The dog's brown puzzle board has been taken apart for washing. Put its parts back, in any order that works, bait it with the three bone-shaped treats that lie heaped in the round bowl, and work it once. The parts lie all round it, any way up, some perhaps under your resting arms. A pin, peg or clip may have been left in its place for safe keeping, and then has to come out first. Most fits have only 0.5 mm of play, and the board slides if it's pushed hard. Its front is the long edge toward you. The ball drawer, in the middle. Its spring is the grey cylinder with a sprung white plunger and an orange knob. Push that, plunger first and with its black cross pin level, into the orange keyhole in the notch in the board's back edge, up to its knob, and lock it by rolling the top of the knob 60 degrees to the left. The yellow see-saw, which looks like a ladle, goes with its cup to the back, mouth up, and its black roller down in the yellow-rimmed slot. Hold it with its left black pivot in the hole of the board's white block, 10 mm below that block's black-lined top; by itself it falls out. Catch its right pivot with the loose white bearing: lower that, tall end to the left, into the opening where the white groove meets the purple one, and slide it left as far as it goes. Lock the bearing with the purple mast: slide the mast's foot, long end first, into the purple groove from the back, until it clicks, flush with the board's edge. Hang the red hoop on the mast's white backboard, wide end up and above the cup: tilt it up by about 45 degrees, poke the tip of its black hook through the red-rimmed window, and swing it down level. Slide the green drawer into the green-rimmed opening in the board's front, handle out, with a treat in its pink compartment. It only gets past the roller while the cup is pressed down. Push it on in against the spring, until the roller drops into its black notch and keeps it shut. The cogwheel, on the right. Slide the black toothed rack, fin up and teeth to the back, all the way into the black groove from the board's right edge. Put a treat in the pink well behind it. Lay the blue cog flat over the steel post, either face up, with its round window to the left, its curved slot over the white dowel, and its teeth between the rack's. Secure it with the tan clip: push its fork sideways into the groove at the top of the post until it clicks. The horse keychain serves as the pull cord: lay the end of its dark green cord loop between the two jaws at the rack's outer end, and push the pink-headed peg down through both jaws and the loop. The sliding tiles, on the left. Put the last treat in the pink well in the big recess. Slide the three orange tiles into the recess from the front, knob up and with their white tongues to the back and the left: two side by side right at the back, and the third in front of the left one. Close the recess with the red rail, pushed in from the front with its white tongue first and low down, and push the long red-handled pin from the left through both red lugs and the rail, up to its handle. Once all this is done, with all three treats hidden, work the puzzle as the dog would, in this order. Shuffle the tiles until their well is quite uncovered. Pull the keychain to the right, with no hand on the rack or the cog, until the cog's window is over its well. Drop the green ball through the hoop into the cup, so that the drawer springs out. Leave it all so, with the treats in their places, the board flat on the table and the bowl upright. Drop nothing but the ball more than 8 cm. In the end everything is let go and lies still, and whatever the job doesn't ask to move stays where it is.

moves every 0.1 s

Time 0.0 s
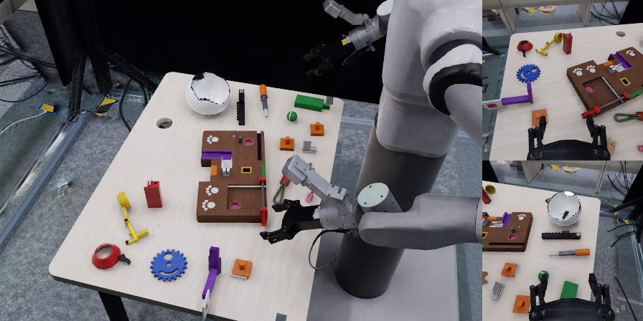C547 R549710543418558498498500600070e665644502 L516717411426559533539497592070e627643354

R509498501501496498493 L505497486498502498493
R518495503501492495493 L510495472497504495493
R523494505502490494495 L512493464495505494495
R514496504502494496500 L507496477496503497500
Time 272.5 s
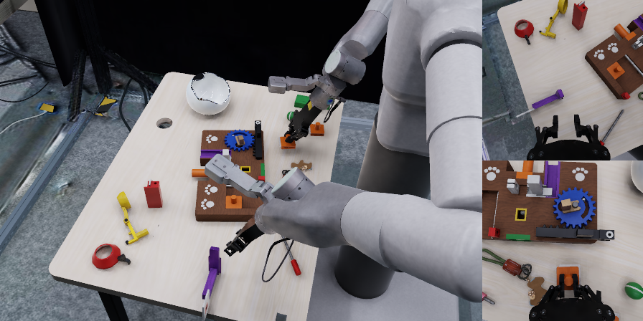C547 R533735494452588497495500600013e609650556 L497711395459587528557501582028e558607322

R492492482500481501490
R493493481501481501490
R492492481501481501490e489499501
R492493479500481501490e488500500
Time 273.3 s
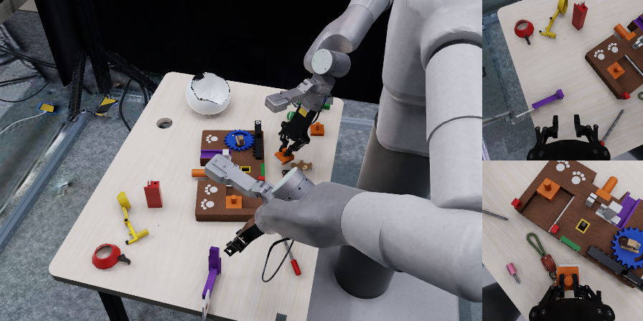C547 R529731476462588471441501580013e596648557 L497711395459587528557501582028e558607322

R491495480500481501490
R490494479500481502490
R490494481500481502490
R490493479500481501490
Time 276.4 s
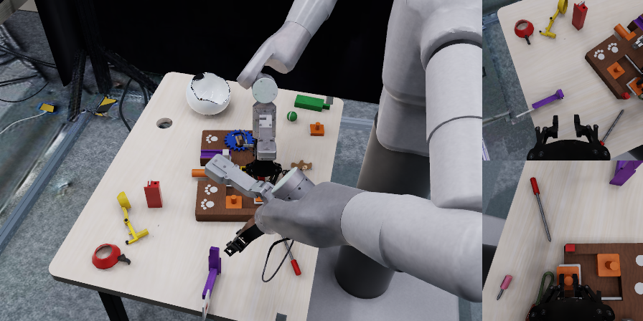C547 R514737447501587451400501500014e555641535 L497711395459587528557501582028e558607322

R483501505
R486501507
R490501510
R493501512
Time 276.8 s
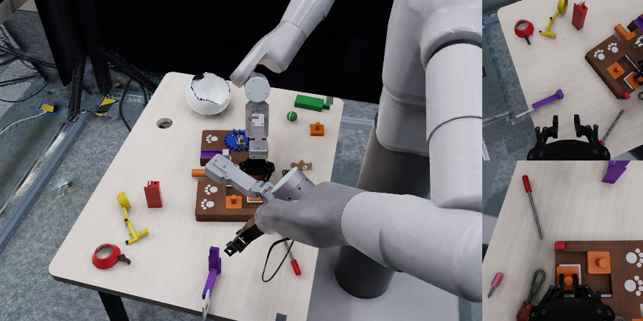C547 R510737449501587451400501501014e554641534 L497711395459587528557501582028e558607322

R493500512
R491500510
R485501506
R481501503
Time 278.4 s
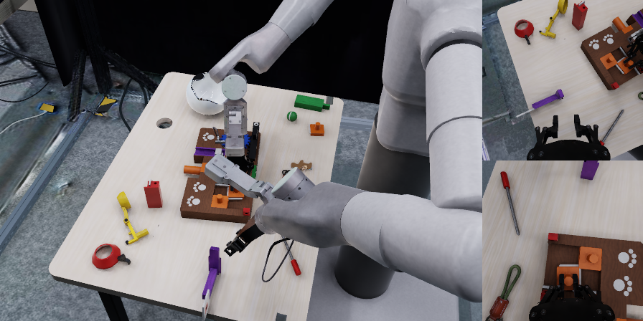C547 R498738451501587451400502500014e550641527 L497711395459587528557501582028e558607322

R493500504
R494500504
R494500504
R495500504
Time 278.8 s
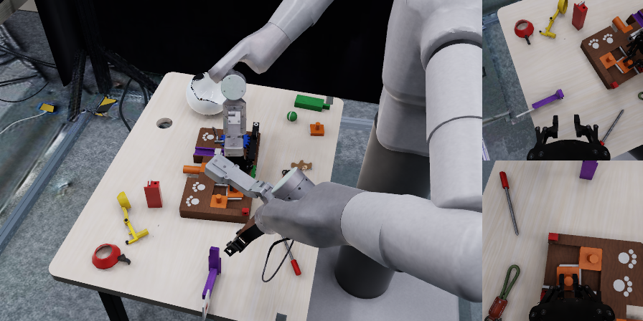C547 R497738451501587451400502500014e550641526 L497711395459587528557501582028e558607322

R495500504
R495500504
R495500504
R495500504
R495500504
R495500504
R496500504
R497500503
R497500503
R497500503
R497500503
R497500503
R497500503
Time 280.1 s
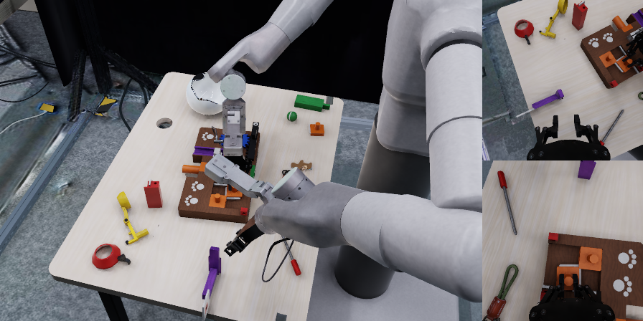C547 R497738451501587451400501501014e550641526 L497711395459587528557501582028e558607322

R498500502
hold
hold
hold
R503499501500504500500
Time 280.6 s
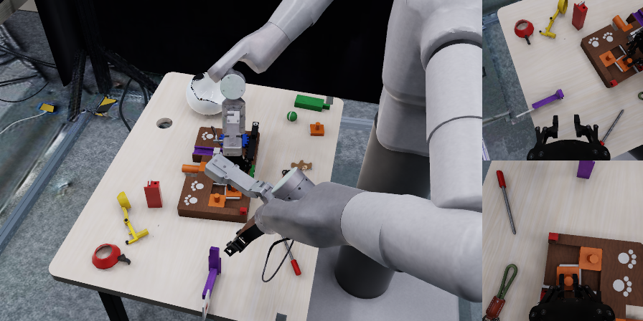C547 R496738452499588452400500502014e550641527 L497711395459587528557501582028e558607322

R507499500500507500500
R513500498499508499500
R516500495499508499500
R514500495499504498500
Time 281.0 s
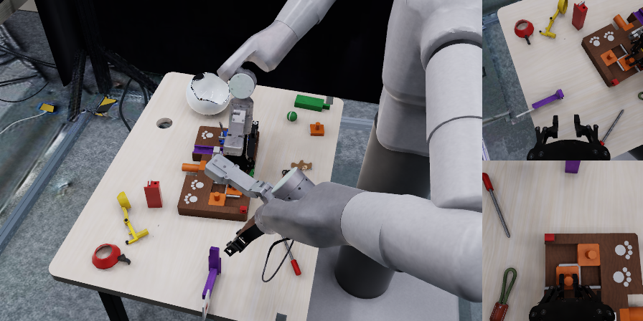C547 R497738453492588454401498514014e553642531 L497711395459587528557501582028e558607322

R513501495498500497500
R504501496
R498501496
R494501496
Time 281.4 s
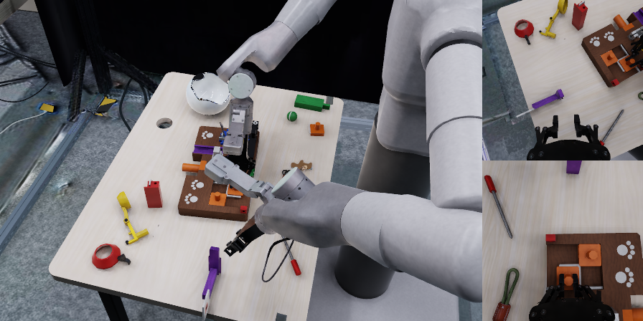C547 R497738453494588453401500514014e553642531 L497711395459587528557501582028e558607322

R492500497
R493500498
R493500497
R492500497
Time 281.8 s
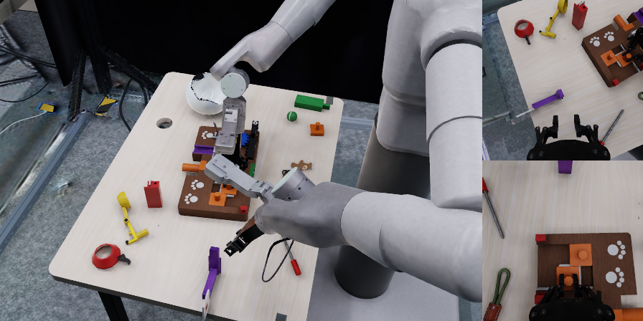C547 R493738453494588453401500514014e552642528 L497711395459587528557501582028e558607322

R492500497
R493500497
R494500497
R496500496
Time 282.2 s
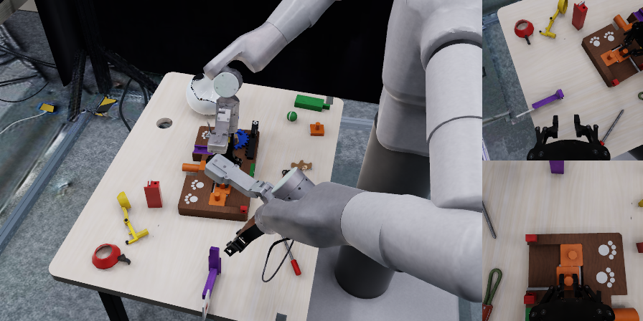C547 R489738454494588453401500514014e550641525 L497711395459587528557501582028e558607322

R499500496
R500500496
R500500496
R499500496
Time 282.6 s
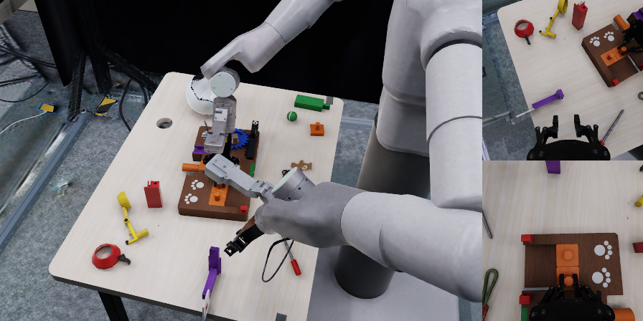C547 R487738454494588453401500514014e549641524 L497711395459587528557501582028e558607322

R498500496
R498500496
R500500496
R502500496
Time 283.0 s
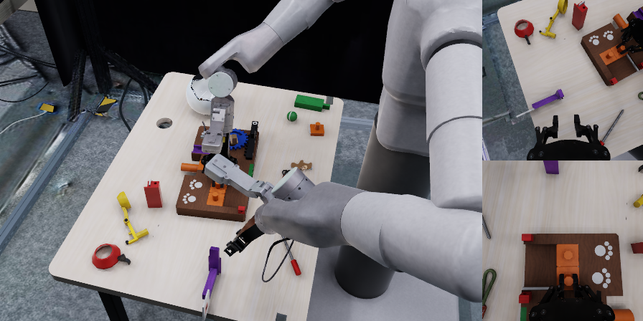C547 R486738454494588453401501514014e549641522 L497711395459587528557501582028e558607322

R502500496
R502500496
R502500496
R503500496
R503500496
R503500496
R503500496
R503500496
R502500497
R502500497
R502500497
R502500497499500500514
R502500497499500500514
R503500498500500500511
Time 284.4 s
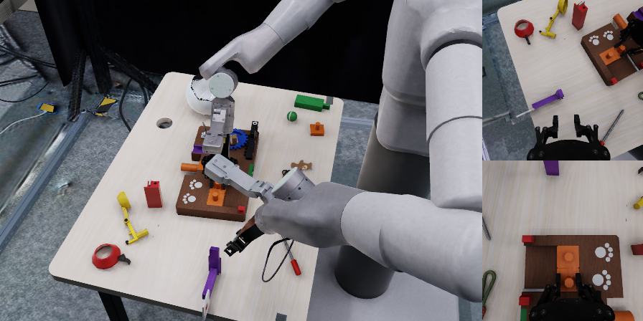C547 R486738453493588452401500514026e549641522 L497711395459587528557501582028e558607322

R502500499
hold
hold
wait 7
R501491504 L492502513500497499495
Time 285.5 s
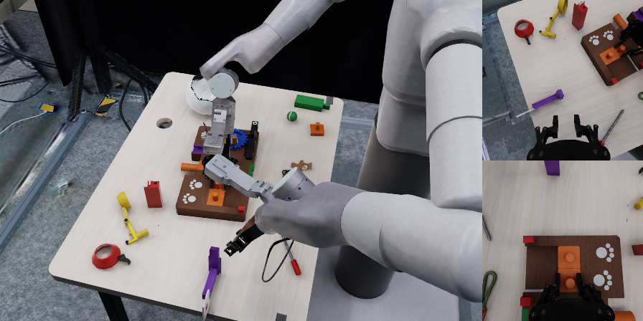C547 R487738453494588453401500514027e549641523 L497712395459587527556501583027e557608323

R501482509 L484503525500494498495
R498476512 L478501535500495498495
R497484508 L484500523
R505488510500504500500 L484500524501497500495
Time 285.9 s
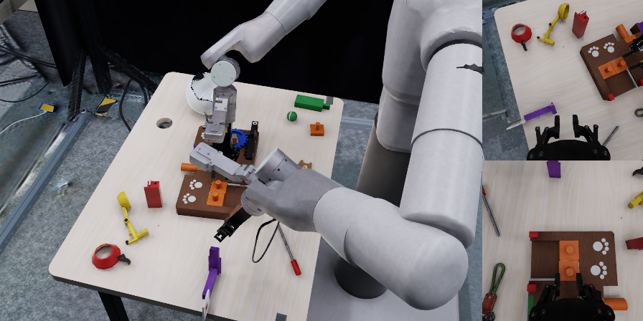C547 R488732456494588453401500514027e549638529 L492713404460588524551500586022e550617326

R513488514500508500500 L482504526500494499495
R517486519499510500500 L478504535500494498495
R513492513499506500500 L485502523500497499500
R514495513500507500500 L485502523500497500495
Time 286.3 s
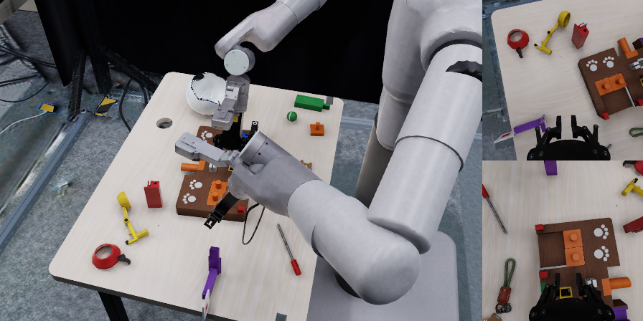C547 R493727462488588454403500526027e557638540 L485715414460590520544500590016e541629334

R518496514500511500500 L482507525499495499495
R523496517500512500500e532511525 L479508534501494498495
R517498511500507500500 L486504522501497499500
R517498510499508500500 L486505521500497499495e490520522
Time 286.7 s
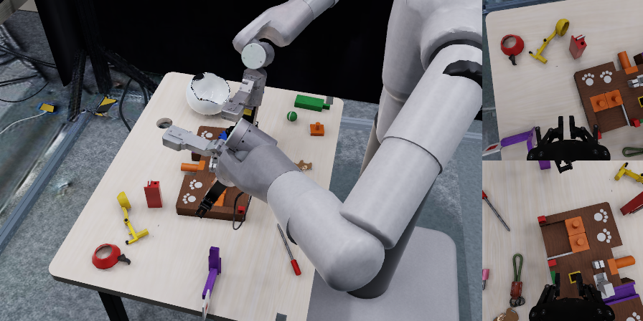C547 R500726467481588456408500539027e566641548 L478717423461590517538500592009e534637343

R518497514499511500500 L483510524499495498500e487525529
R524498518500512499500 L482513533500494497500
R516499511500507499500 L489508521500496499500
R516499510499507499500 L487507521500496499496
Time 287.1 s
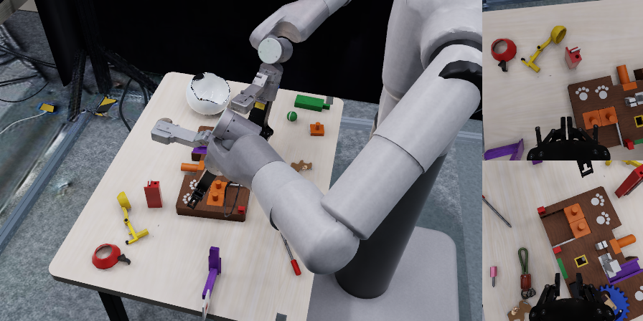C547 R507725473476588459414500551027e576643553 L473722432462592513532500595001e530645354

R518497514500511500500 L483512523499495498500
R524499518500513500500 L481514531500495498500
R518500509499507500500 L488509520500497499500
R518501510500507499500 L488511519500496499500
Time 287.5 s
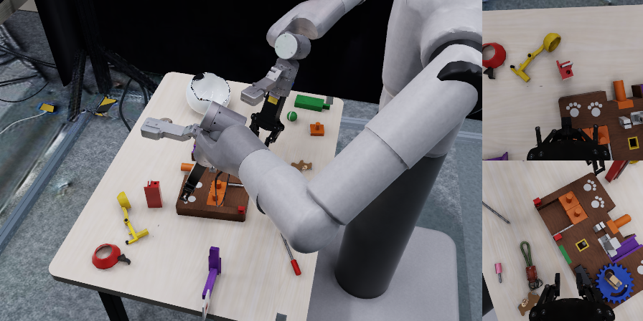C547 R513724478470588463422500562027e586644557 L467726441464593510526499597000e526649366

R518499514500510500500 L484515522499495499508
R524500517500512499500 L482517529499495498500
R518502511500508499500 L489510519500497499500
R518502510500508499500 L488510518500497499500
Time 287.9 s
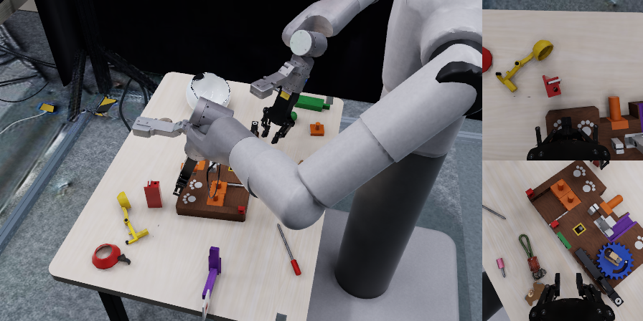C547 R520724483465588467431499572027e596644560 L462732449465593508520500598000e523651379

R519501514500511500500 L484516521499495499500
R524502517500512500500 L482518529499495498500
R517502510499507499500 L490511519499497499500
R520503512499509499500 L496503507
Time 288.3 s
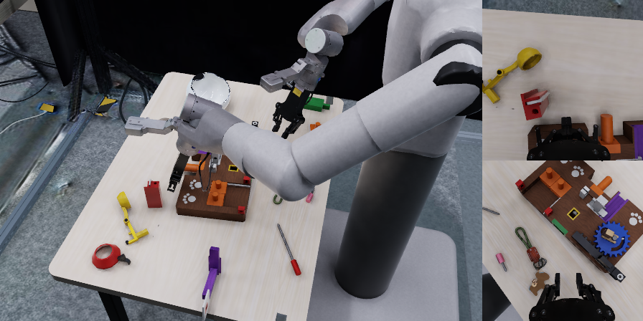C547 R527724488461588472442500581027e605643562 L457737457466594505515500599000e521651392

R524502519500514500500
R526504516500511499500
R526505516500511499500
R527505520500515500500
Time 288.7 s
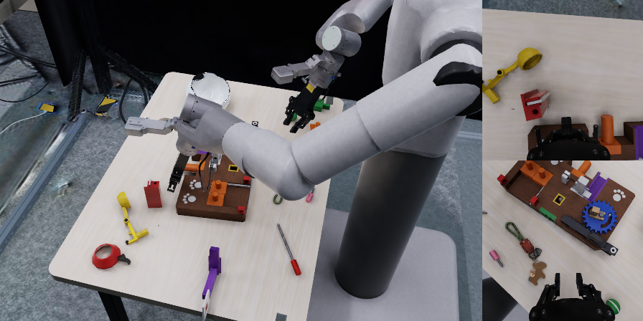C547 R535725496456587480457499590027e614639563 L457738457466594504515501599000e521651392

R525506516500512499500
R527507516500511498500
R527506520500514499500
R525507517501511499500e520490500
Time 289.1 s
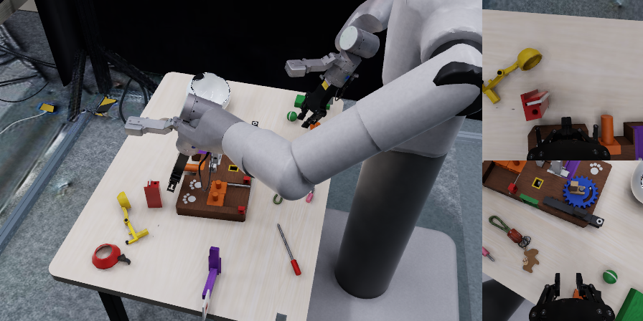C547 R544726502453587487473499596027e621635565 L457737457466594504515501599000e521651392

R525508516500511499500e519491499
R525507516500513499500
R527508517500512498500
R515504508500506499500
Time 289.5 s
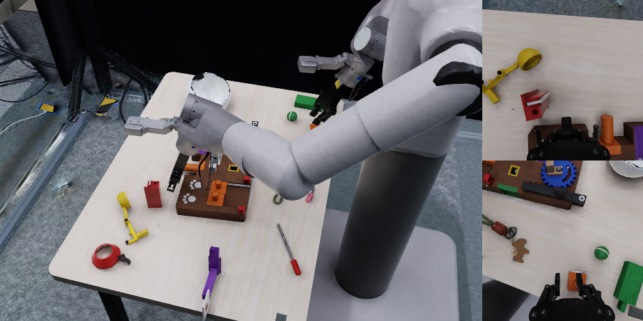C547 R553729508453588495489499599027e627631565 L457737457466594504515501599000e521651392

R512504508501505500500
R510503508500506500500
R512504508500506499500
R510504508500505500500
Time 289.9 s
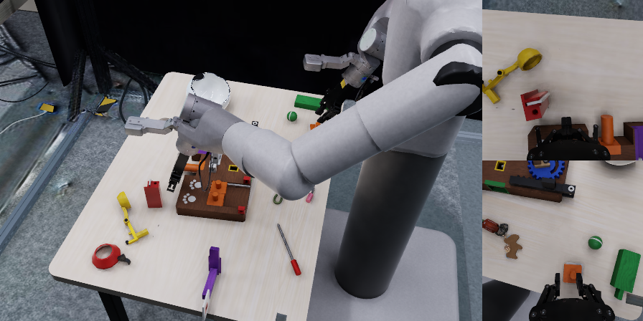C547 R557730511452588499497499600027e629629565 L457737457466594504515501599000e521651392

R508503506500504500500
R507503506
R506502504500502500500
R505502504500503500500
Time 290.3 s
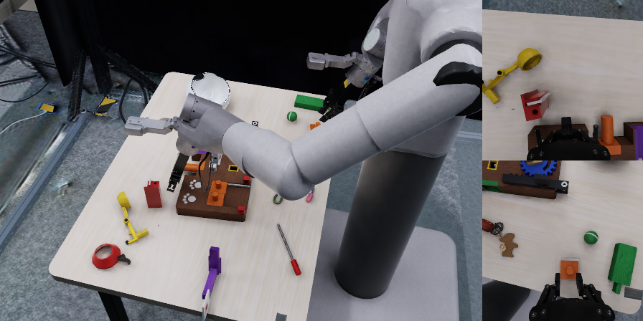C547 R559730513452588500500500600027e629628566 L457737457466594504515501599000e521651392

R506502504
R505502504501503499500
R504502503
R502501500
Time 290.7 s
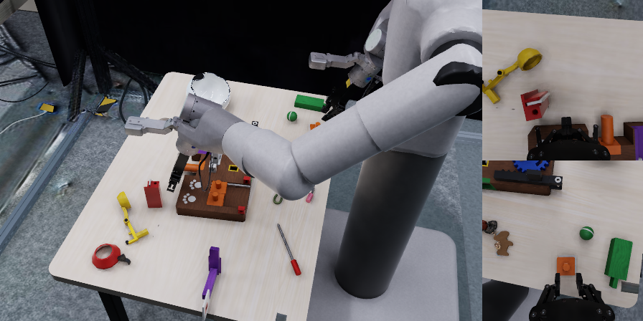C547 R561731514453588503503498600027e630628566 L457737457466594504515501599000e521651392

hold
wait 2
L500505500
L500511500
L501514500
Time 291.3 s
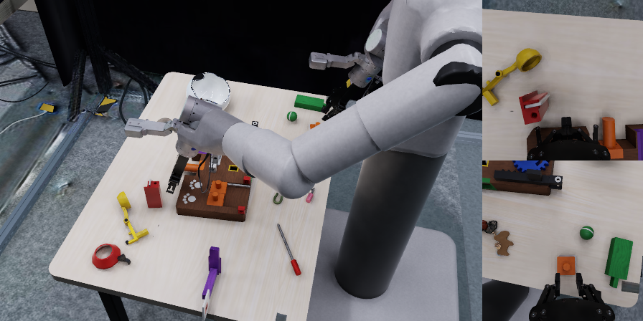C547 R561731514453588503504499600027e630628566 L456740457466594504515501599000e522652393

L502515499
L504510499
L506506499
L508503499
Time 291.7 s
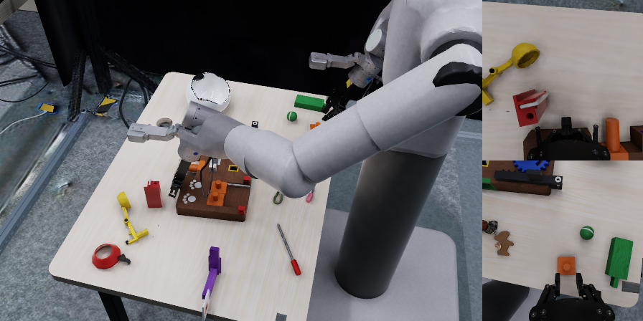C547 R561731514453588503504499600027e630628566 L457743457466594504515501599000e522653394

L508502498
L509501497501498499500
L510501496501497499500
L510501494500497499500
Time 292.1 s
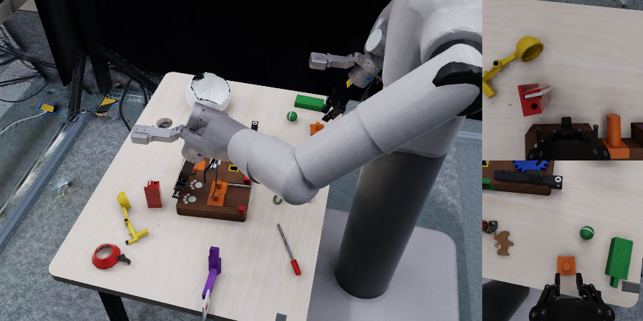C547 R561731514453588503504499600027e630628566 L460742455465594504512501599000e523654391

L513503494500497499500
L514503494501497499500
L514504494500497499500
L514504494500497498500
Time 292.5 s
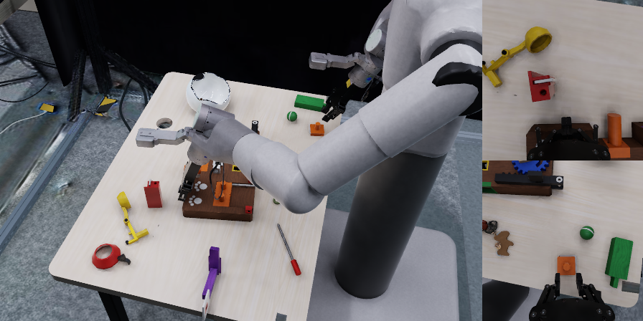C547 R561731514453588503504499600027e630628566 L463742453465593502507501600000e525655388

L514504495500497498500
L511504497
L510504497500499499500
L510503497501498499500
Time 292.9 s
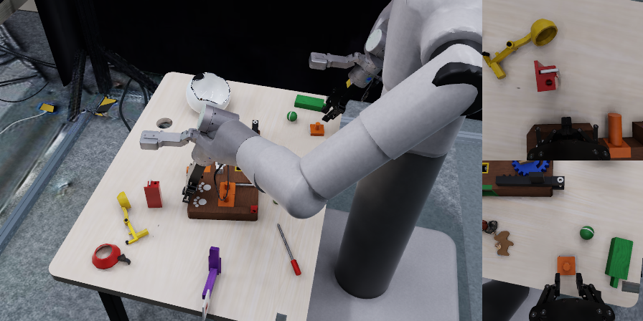C547 R561731514453588503504499600027e630628566 L465742452464593501504501600000e526656386

L511503496
L509504497
L508504498500499498500
L509503498
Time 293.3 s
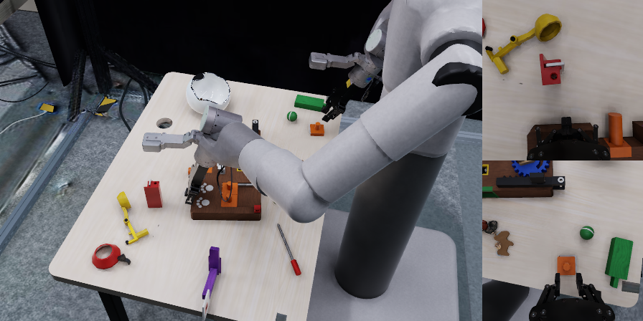C547 R561731514453588503504499600027e630628566 L467742451465594500502500600000e527657385

L509503498500498498500
L509503498
L508503499
L506503500
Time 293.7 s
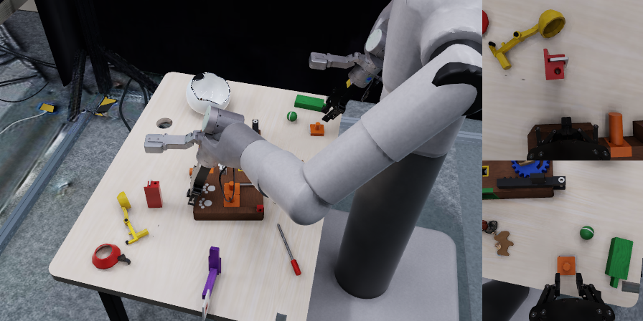C547 R561731514453588503504499600027e630628566 L468742450465594500501501600000e527657384

L505503500
L505503500
L505503500
L505503500
L505503500
L505503500
L503502500
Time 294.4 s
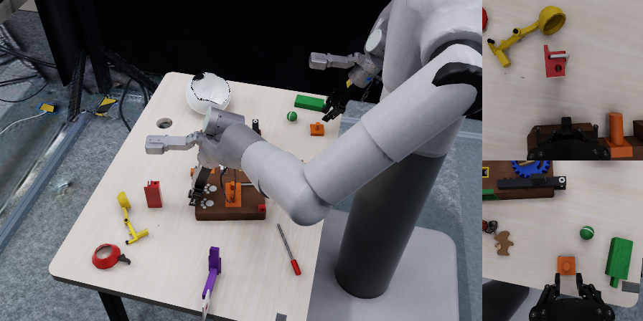C547 R561731514453588503504499600027e630628565 L469743450466594500501500600000e528658384

L502501501
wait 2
R496509500
R494515500
R492516500
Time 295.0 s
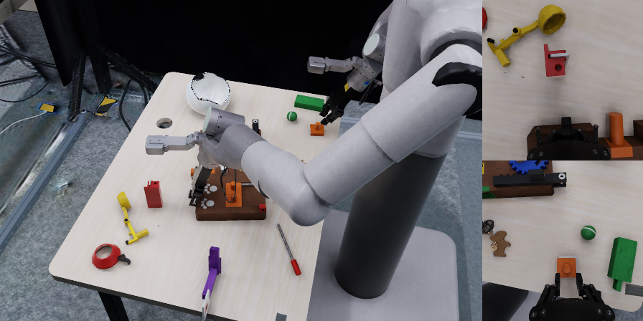C547 R560735514453588503504499600027e630631564 L469743450466594500501500600000e528658384

R492512500499501501500
R495506500
R496505500
R495506500
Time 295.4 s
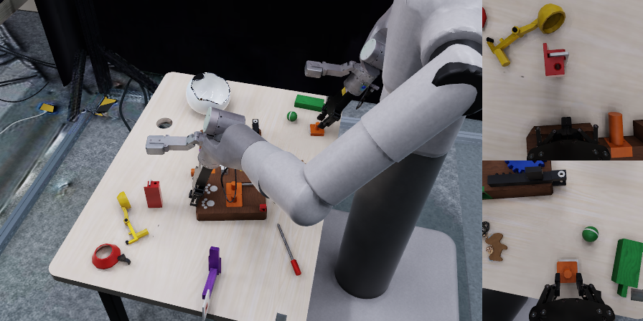C547 R559738514453588503505500600027e630633563 L469743450466594500501500600000e528658384

R495506500
R496505500
R496504500
R497503500
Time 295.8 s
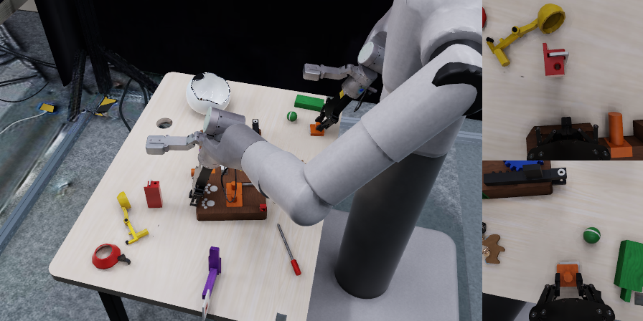C547 R558741514453588503505500600027e630635562 L469743450466594500501500600000e528658384

R497503500
R497503500
R497503500
R497501500500499500473
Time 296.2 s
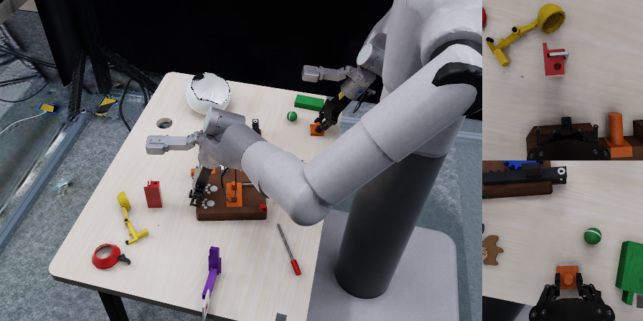C547 R557742514453588503505500600022e629636561 L469743450466594500501500600000e528658384

R498500500500499500473
R498499500500500500483
R499499501500500500488
R499499501500500501488
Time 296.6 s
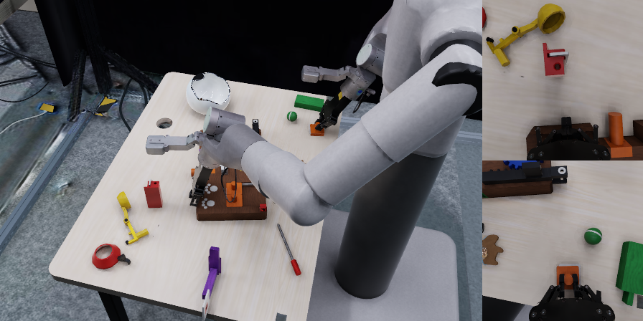C547 R557742514453588503505500600013e629636561 L469743450466594500501500600000e528658384

R498499500500500501488
hold
hold
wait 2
R499488499500499500490 L496495500
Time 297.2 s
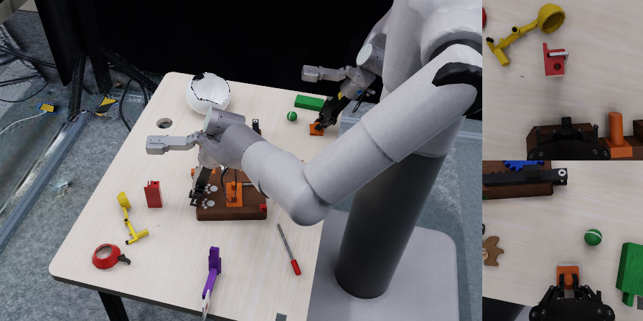C547 R557741514452588502505500600013e629636562 L469743450466594500501500600000e527657383

R498476497500497500490 L493490500
R492477487500490500490 L493476497500500501500
R487485479500484500490 L493464493500501502500
R484489478500484501490 L499465483501504503500
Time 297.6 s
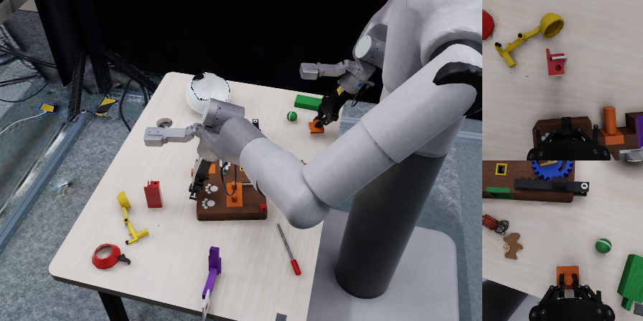C547 R555735508454589495489499599013e627634564 L470735449467594501504500600000e527656379

R485491480500487502490 L505472475501506504500
R486493481499488501490 L509477468500507504500
R487494481499488501490 L510478469500508504500
R486493482500488501490 L510478469501508504500
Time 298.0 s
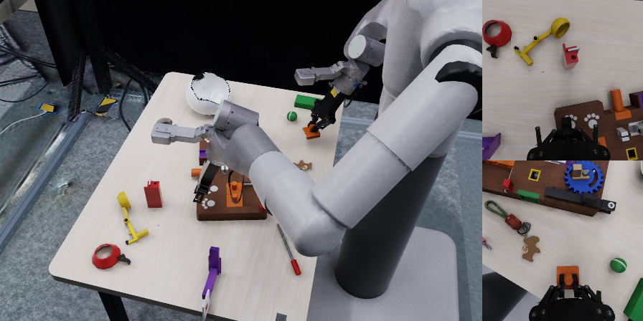C547 R550733501455588487471500596013e624636563 L475726439464593506515499599000e529651363

R487494481499488501490 L510479469501507503500e508477458
R486494481499488501490 L510480467500507504500e510474459
R486495482500488501490 L510480467500508504500
R486495482500488501490 L511481467500508504500
